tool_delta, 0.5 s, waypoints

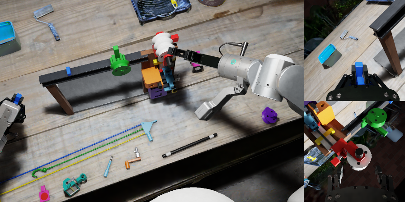R 78 642 403, -67 51 53, -68 -70 -19, 67. L -409 788 335, 8 35 93, 83 50 -26, 14. Camera 1067, 0 92 39, 100 0 0

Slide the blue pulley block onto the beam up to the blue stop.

R500500500500500500501 L549484493524514468486
